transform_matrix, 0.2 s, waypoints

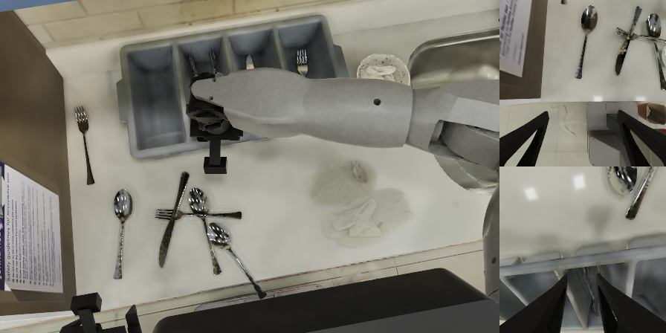R 517 36 129, 8 -8 -99, 18 98 -7, 39. L 186 303 110, 57 -1 -82, 1 -100 1, 89. Camera 177 33 991, 29 -5 -96, -16 -99 0
right matrix: -0.980 0.181 0.078 0.517 0.175 0.981 -0.081 0.036 -0.091 -0.066 -0.994 0.129; gripper: 0.039
left matrix: 0.823 0.005 0.569 0.186 0.010 -1.000 -0.005 0.303 0.569 0.010 -0.823 0.110; gripper: 0.089

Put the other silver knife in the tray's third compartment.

right matrix: -0.964 0.250 0.091 0.459 0.244 0.967 -0.077 0.092 -0.107 -0.052 -0.993 0.116; gripper: 0.040
